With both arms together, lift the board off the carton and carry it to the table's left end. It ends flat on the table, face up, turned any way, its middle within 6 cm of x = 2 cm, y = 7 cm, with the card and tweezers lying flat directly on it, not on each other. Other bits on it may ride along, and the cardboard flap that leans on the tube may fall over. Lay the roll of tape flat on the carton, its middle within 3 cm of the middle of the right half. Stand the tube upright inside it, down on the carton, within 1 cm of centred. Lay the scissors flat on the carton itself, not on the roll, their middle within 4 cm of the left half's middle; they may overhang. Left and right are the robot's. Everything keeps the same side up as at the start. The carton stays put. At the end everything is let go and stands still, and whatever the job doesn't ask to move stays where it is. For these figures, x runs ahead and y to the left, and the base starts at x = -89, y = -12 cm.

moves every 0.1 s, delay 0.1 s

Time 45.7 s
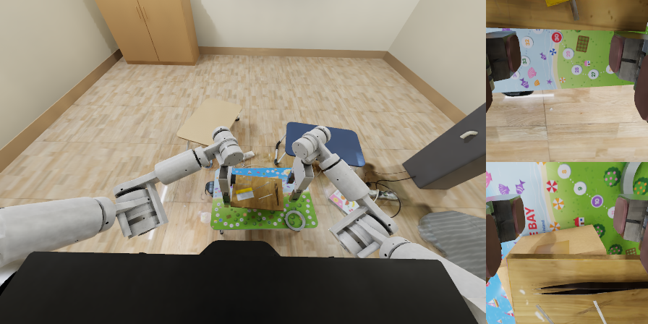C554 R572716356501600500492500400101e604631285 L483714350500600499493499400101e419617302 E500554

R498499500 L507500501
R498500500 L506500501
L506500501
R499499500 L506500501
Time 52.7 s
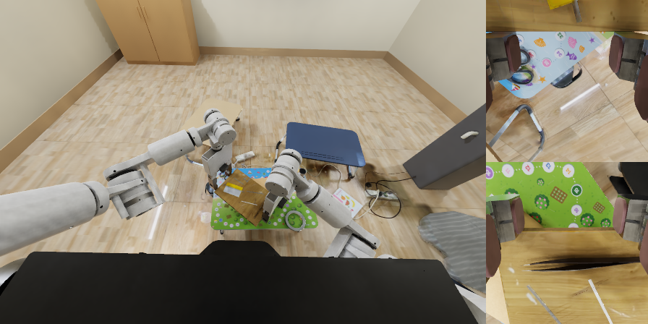C554 R540710323502600499434501425101e591636275 L472707366499600500435499424101e415606311 E500554

R493498497500503501500e504497506 L500499501
R492497496e505496507 L500499501499503500500
R495497499501502500500 L501498501
R496498500 L501498501
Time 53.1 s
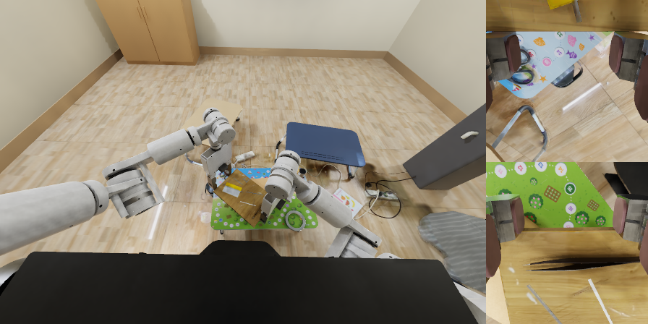C554 R538710322502600499432501427101e592636276 L471707367499600499433499426101e414605312 E500554

R496498499 L501499500500501500500
R496497499500501500500e504496508 L501498500500502500500
R495497499e505495509 L501498500
R497497501501502500500 L501498500500501499500
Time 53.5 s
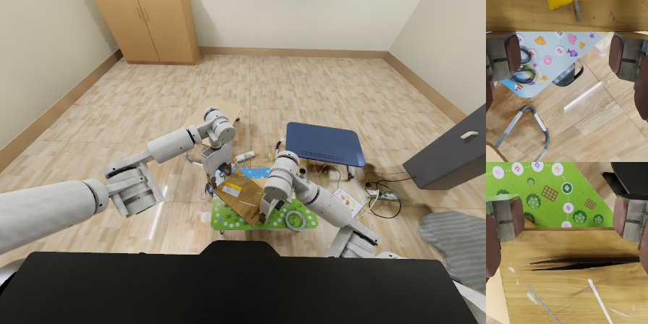C554 R537709321502600499431501428101e592635276 L471706367499600499432499427101e415604312 E500554

R496497499 L501498500
R496497499 L501499500500501500500
R496497499e505496507 L501499500
R494496498500502501500e504495509 L501497500500502500500
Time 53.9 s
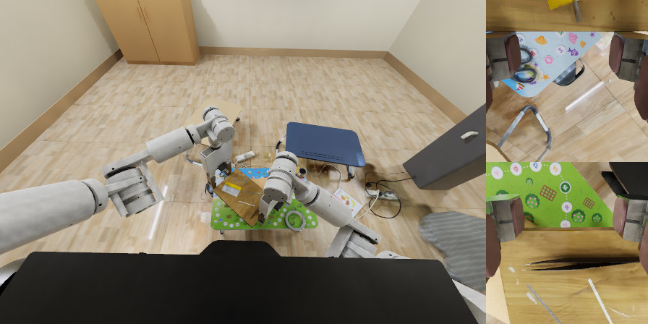C554 R536708320502600499429501429101e592635278 L471706368499600500430499428101e414604312 E500554

R495494499500502500500 L501495500500503499500
R495495499 L501495501
R495496500501502501500 L501497500
R497497500 L502499500
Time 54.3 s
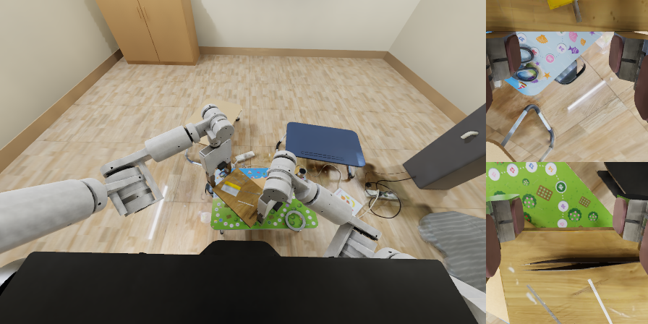C554 R535707319502600499428501430101e592634279 L470704368499600500429499429101e413604313 E500554

R498499500e503497505
R498499501e503496506
R499499502
R498499501
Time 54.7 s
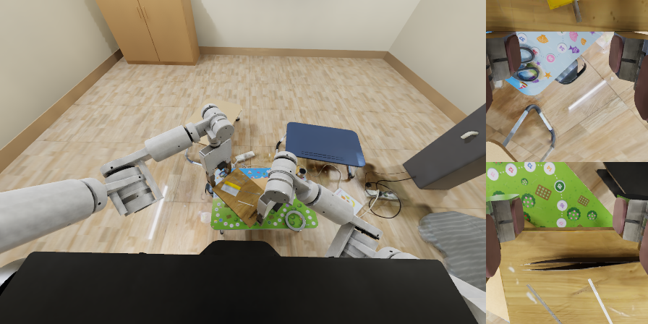C554 R534707319502600500428501431101e593633280 L470704368499600500429499430101e413604313 E500554

R498499501
R498499501 L501500499
R498499501 L502500499
R498499500 L502500499500501500500
R497499500 L501500499
R495499498500502500500 L501500500500502500500
R493499497 L500500501500503500500
R491499495500503500500e498496504 L500500501500503500500
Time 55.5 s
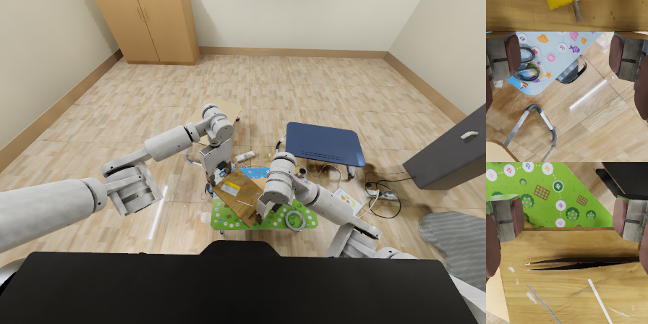C554 R533707318502600499426501433101e592633280 L470704369499600500427499431101e413603313 E500554

R490500494500504500500e499496504 L500501502500504499500
R489500495500505500500 L500501502499505499500
R487500494500505501500 L499501502499505500500
R487500493501505501500 L499501502500505500500
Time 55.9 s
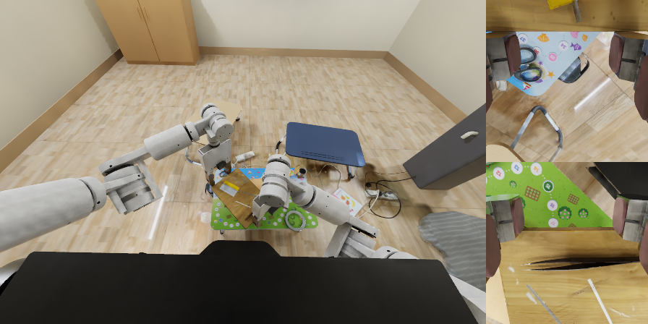C554 R530707316502600499423501437101e590633280 L470705370499600500424499436101e413603313 E500554

R487500492501506500500 L500501501500506500500e502502498
R486500492500506500500e495496504 L500501502500506500500
R486500493500505501500e497495507 L500502501500505500500
R489499496500504500500 L500501501500505500500
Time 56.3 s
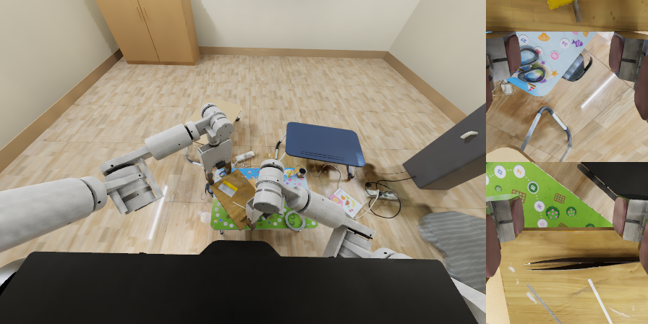C554 R524708312502600499417501444101e587633279 L469705371499600500418499442101e413602313 E500554

R488499494500505500500 L500501501500505499500
R486500494500505500500 L500501501500505499500
R486500494500505501500e495496503 L500502501500505500500
R486500494501506501500e497495505 L500502501499506500500
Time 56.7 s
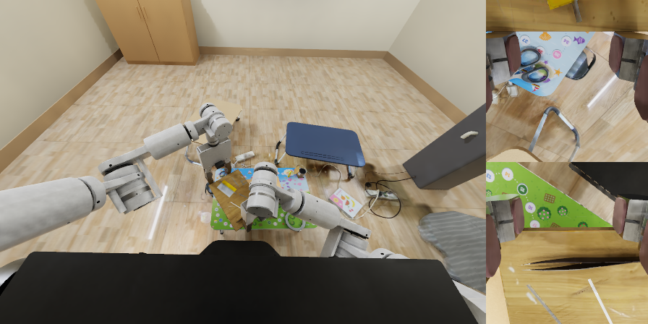C554 R519708309502600499413501450101e583632279 L468706372499600500414499449101e413602314 E500554

R487500495501505500500 L500501501499505500500
R487500494500505500500 L500500500500505500500
R486499494500505500500 L501501500500505500500e502503498
R486500495500505500500e494494505 L501502500500505500500
